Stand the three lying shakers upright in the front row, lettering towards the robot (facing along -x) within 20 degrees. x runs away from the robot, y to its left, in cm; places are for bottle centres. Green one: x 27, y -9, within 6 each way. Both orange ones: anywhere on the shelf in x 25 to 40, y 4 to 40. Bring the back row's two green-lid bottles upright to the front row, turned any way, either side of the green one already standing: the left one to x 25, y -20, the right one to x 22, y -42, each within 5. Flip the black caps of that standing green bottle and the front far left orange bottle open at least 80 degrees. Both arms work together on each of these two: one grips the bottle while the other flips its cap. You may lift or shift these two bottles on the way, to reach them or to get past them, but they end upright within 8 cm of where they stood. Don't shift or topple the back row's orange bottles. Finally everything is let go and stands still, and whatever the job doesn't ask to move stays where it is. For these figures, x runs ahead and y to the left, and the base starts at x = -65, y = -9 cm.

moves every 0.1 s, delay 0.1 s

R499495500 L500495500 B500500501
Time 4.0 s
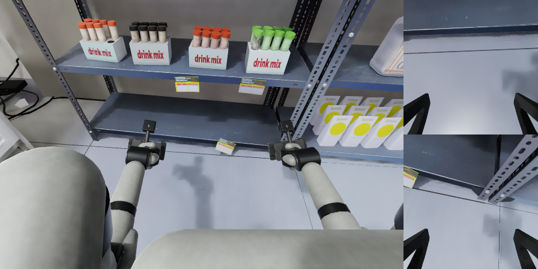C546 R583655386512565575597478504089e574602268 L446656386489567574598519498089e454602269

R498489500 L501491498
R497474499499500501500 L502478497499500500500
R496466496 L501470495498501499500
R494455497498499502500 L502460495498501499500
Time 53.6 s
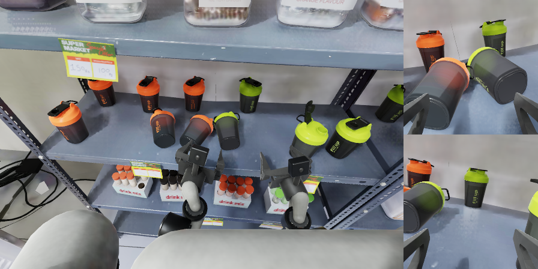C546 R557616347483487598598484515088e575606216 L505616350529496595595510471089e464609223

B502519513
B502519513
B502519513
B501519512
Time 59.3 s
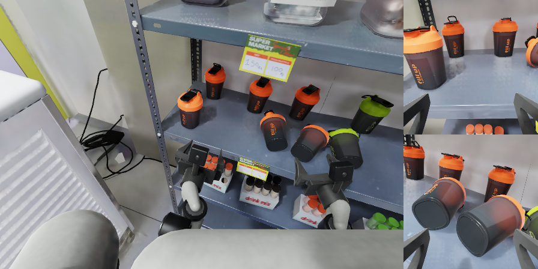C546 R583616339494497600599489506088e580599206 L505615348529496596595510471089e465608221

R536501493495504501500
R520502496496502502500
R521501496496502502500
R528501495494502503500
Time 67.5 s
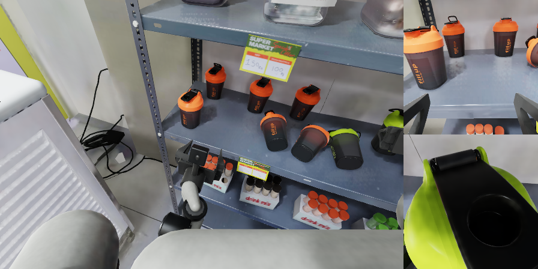C546 R648610357525548584596498472078e598596243 L505614351529496596595510472089e465608223

R495502467499507501490
R495501463499508501490
R495506474499505501490
R497507478499504501490
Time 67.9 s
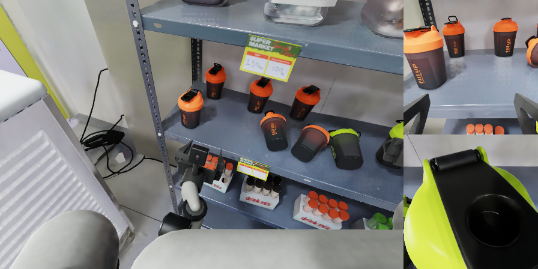C546 R647611346531549581594499465078e593600235 L505614351529496596595510472089e465608223

R497507479499504501490
R498506479499505500490
R498507482499504501490
R499503488
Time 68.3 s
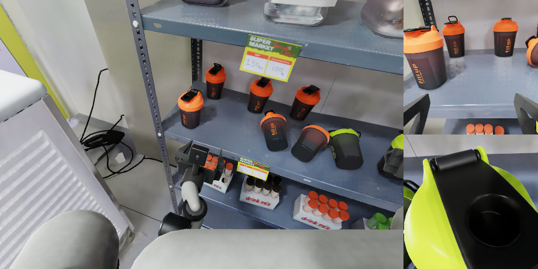C546 R646614339535550579592499460078e588602231 L505614351529496596595510472089e465608223

R500503492
R499504494500502500490
R500505494
R500504495
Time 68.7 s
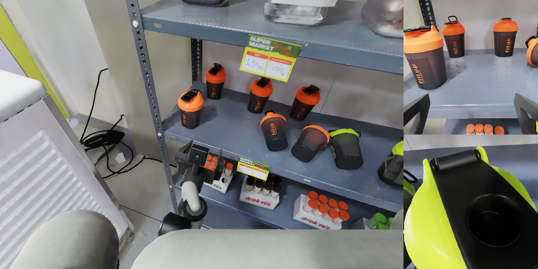C546 R646616336536551578591499458078e586602229 L505614351529496596595510472089e465608223

R500504495
R500505496
R500505498
R500503499
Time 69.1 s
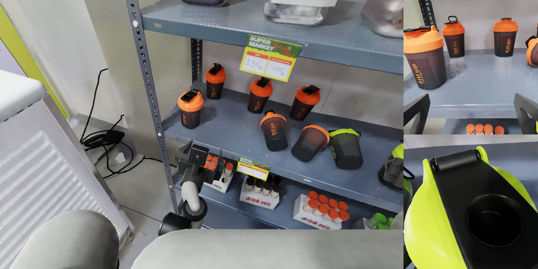C546 R646617336537550578591499458078e586603227 L505614351529496596595510472089e465608223

R499501499
R500501498
R500501498
R500501498
R500501498
R500501498
R500501498
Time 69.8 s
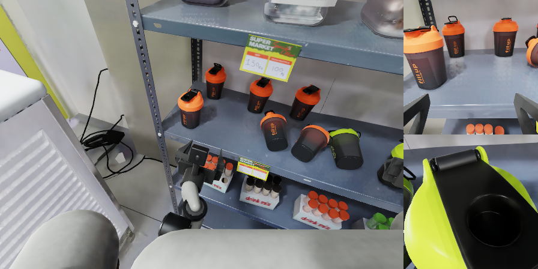C546 R646617336537550579591499458078e586603227 L505614351529496596595510472089e465608223

hold
hold
hold
R500500499500501500514 L497496504
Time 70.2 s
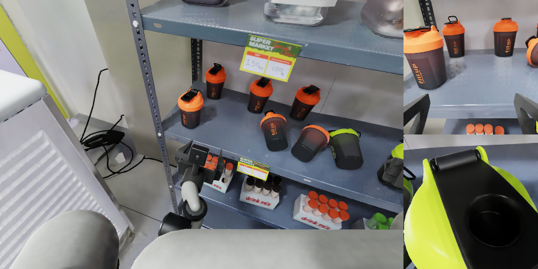C546 R646617336537550579591499458078e585603227 L505614351529496596595510472089e465608224

R500500499500501500513 L494493507499501500500
R500499500499500500510 L488487516497503499489
R500497501 L483480524497505498489
R500496502 L487482519499504499495
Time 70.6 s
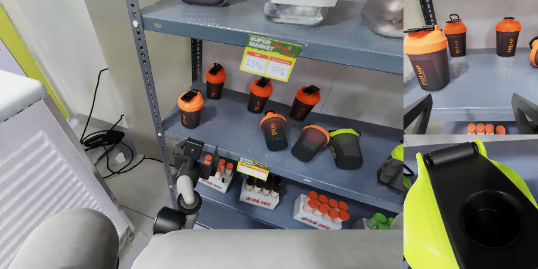C546 R646618335537551578591499458088e585603227 L500611356532500595595508468078e463608226

R500497502 L489483518498504499489
R501497501 L487485520496505498489
R500498501 L481479525497504499494e481497526
R499496499 L484475525497505499492e480496529
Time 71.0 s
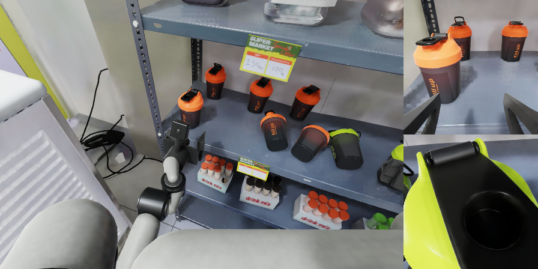C546 R646618335537551578591499458088e585603227 L494605364536503593593503464066e459608234

R499496497 L483477525497506500492
R498498497 L488483517498504499500
R496494492 L494488511499503499500
R493493487 L496494508498503499500
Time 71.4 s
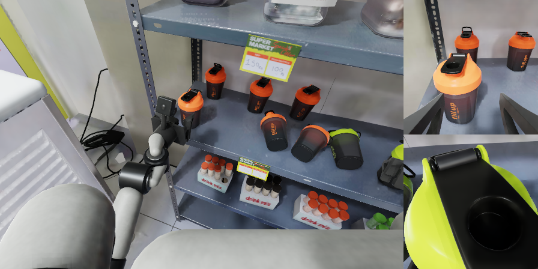C546 R645616334537550578591498458088e584603226 L489598371542505591591502458058e454607242

R491491482 L496496505
R489492480501500502500 L498496503e491495505
R488495480502498503500 Le491495503
R486499481503496505500
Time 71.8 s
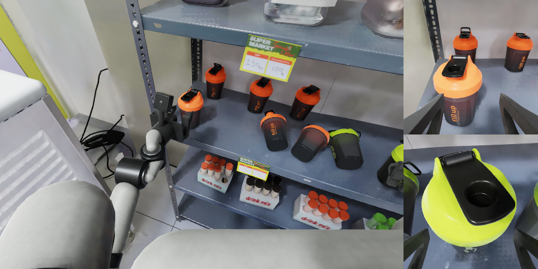C546 R642612327536549579591499458088e581602220 L487597372543506590590501457058e453607243

R485504484504495507500
R484506488505493507500
R480509492506492508500
R479509495507491508500e482499488
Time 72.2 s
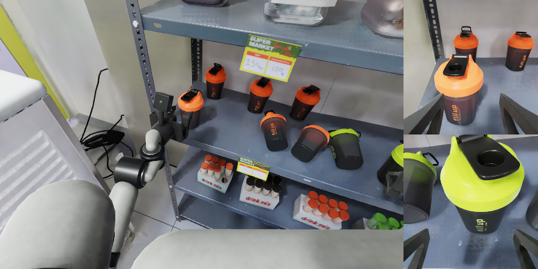C546 R636614322525547585594510467088e576602214 L487597373543506590590501457058e451606244

R475508500508490509500e483501492 Le491495502
R474507503508490508500 Le490495502
R470506508508489507500
R468504512509488507500
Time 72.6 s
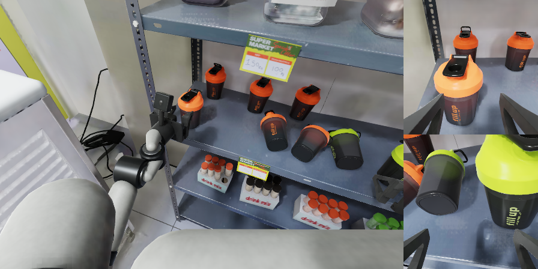C546 R625616324507538592596522483088e571602211 L488597373543506590590501457058e450605244

R468501515509488506500e489504502
R468499516509489504500e489505505
R478496512507493502500
R477492513508492501500 Le490494503
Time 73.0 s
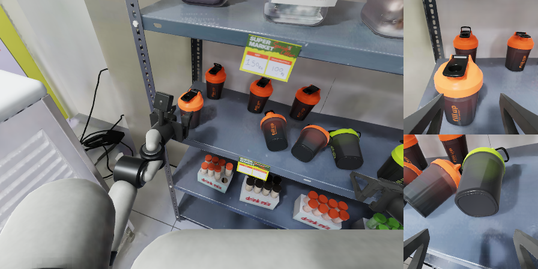C546 R612618330491528595595530500088e568603210 L488597373543506590590501457058e449605244

R472491515509491500500 Le489494503
R467493517509490501500e494504506
R470491515508490500500e494504507
R469486516509491499500
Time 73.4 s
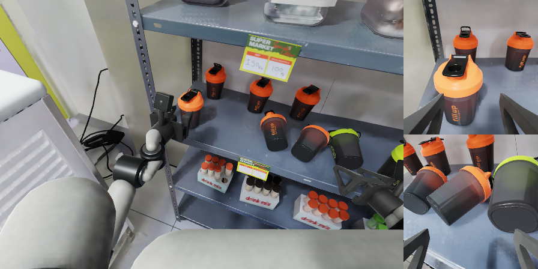C546 R601615335479518596594529516088e567604211 L488597373543506590590501457058e447604245

R467485517509491499500
R478489511506493499500
R478490510506494498500 Le491494503
R472488512507492498500 Le490494503
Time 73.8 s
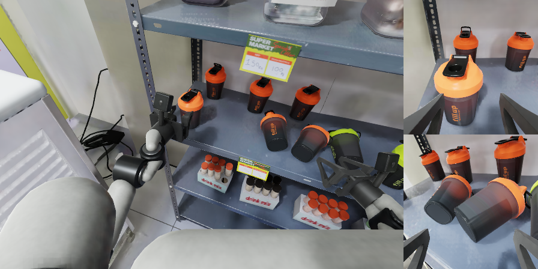C546 R592612340471509595593525526088e567605213 L488597373543506590590500457058e447604245

R464486515508490499500
R478488510506494498500
R475490509505494498500
R469490511506493498500
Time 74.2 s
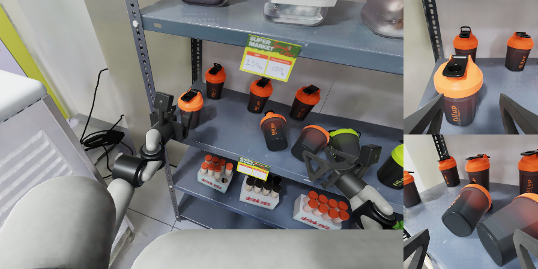C546 R581609344462502593591521537088e568605215 L488597373543506590590501457058e444603245

R463487513507492498500 Le492494503
R478490509504495498500 Le491493503
R477493507503495498500
R470494509503494498500
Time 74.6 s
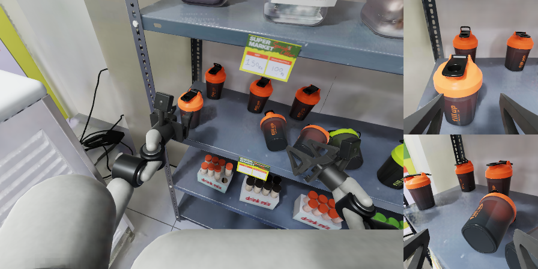C546 R569606348454497589587517546088e570606218 L488597373543506590590501457058e443602246

R463494511504493499500
R479494508503496499500
R478497507502496499500e512498507 Le492494503
R472502509501495499500e514498510 Le491493504
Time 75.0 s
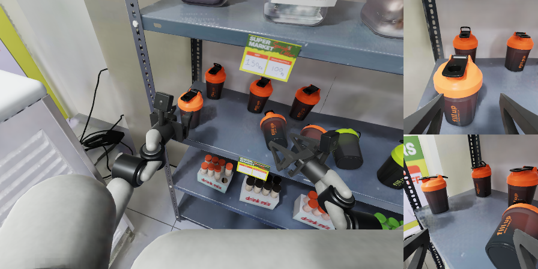C546 R557604351448494585584514553088e571607221 L488597372543506590590500457058e442602246

R463502510502493499500
R468502511502495498500
R468503511501495499500
R477501509501496499500e509499515
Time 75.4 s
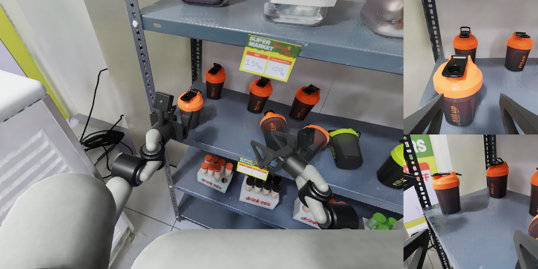C546 R542607354440494580579513560088e575607226 L488597373543506590590501457058e441600247

R479502510501496499500e510499517
R475504512501495498500 Le491493504
R471505514500494498500 Le491492504
R476503517501495498500
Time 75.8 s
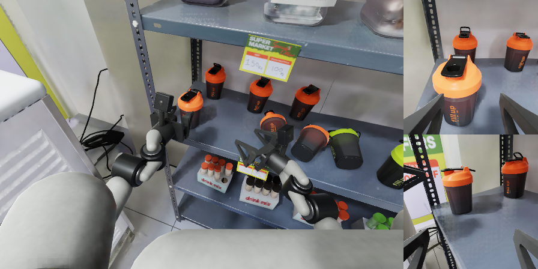C546 R532610358434495575574511566088e576608233 L488597372543506590590501456058e440600247

R477502519502494499500
R477502520502494499500
R476502523501493497500
R474502526502492497500
